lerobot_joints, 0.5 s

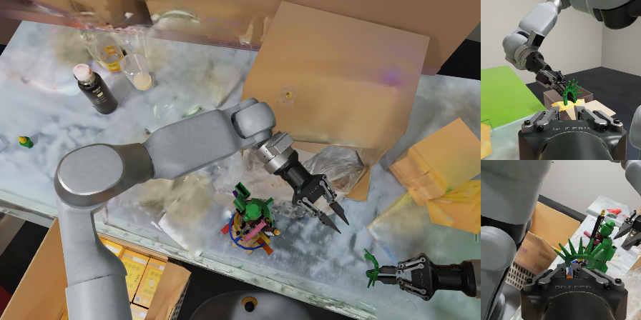R joints -15 -27 -55 120 50 46 -60, 188 -252 298, 10 91 -41, 95 3 31, 9. L joints -26 -75 83 -76 -82 -19 73, 289 -188 344, -72 -64 -26, -66 75 -5, 25. Camera 151 36 1158, 34 -1 -94, -4 -100 0
{"right_j1.pos": -15.1, "right_j2.pos": -27.3, "right_j3.pos": -55.4, "right_j4.pos": 120.0, "right_j5.pos": 50.2, "right_j6.pos": 45.9, "right_j7.pos": -59.8, "right_grip.pos": 9, "left_j1.pos": -25.5, "left_j2.pos": -74.5, "left_j3.pos": 83.1, "left_j4.pos": -75.8, "left_j5.pos": -82.3, "left_j6.pos": -18.7, "left_j7.pos": 72.7, "left_grip.pos": 24}

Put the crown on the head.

{"right_j1.pos": -6.9, "right_j2.pos": -26.1, "right_j3.pos": -61.5, "right_j4.pos": 119.7, "right_j5.pos": 52.3, "right_j6.pos": 45.8, "right_j7.pos": -62.3, "right_grip.pos": 0, "left_j1.pos": -25.1, "left_j2.pos": -74.3, "left_j3.pos": 82.2, "left_j4.pos": -75.8, "left_j5.pos": -81.5, "left_j6.pos": -18.1, "left_j7.pos": 72.7, "left_grip.pos": 23}
